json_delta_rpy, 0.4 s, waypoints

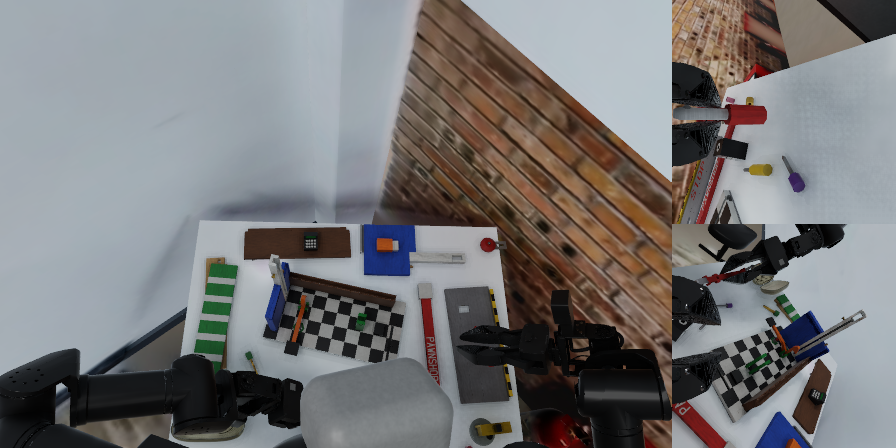R 274 -229 231, 16 85 -51, 79 -42 -45, 27. L 136 20 100, -15 -79 -60, 96 3 -29, 12. Camera 75 47 1248, 41 -1 -91, 1 -100 2

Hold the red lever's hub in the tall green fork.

{"right": {"position": {"x": -48.3, "y": 74.9, "z": 0.2}, "rotation": {"roll": 15.3, "pitch": 4.5, "yaw": -1.0}, "grip": 0.28}, "left": {"position": {"x": 36.9, "y": 14.3, "z": 52.2}, "rotation": {"roll": -7.0, "pitch": 13.7, "yaw": -4.5}, "grip": 0.00}}
